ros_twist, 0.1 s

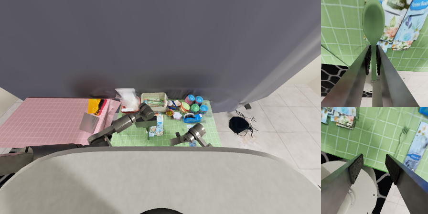R 339 -134 101, 26 6 -96, 29 -96 1, 44. L 435 103 83, -8 -3 -100, 9 -100 2, 9. Base. Camera 64 2 973, 57 0 -82, 0 -100 1

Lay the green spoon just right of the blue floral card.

right_twist: {linear: {x: -0.006, y: 0.119, z: 0.092}, angular: {x: -0.03, y: 0.08, z: 0.41}}
right_gripper: {position: 0.044}
left_twist: {linear: {x: 0.007, y: -0.113, z: 0.079}, angular: {x: -0.05, y: 0.11, z: 0.68}}
left_gripper: {position: 0.000}
cmd_vel: {linear: {x: 0.000, y: 0.000}, angular: {z: 0.00}}
